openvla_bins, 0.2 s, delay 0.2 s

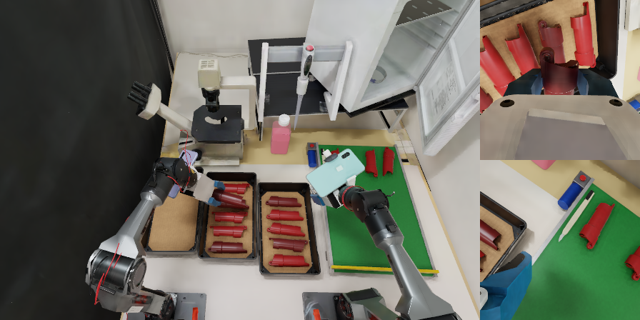R 274 109 945, -8 -5 100, 85 -53 4, 45. L -70 118 973, 31 27 91, 26 -95 19, 36. Camera 1007, -2 -56 -83

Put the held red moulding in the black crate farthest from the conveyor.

141 116 141 127 130 144 91 105 125 134 125 121 121 58
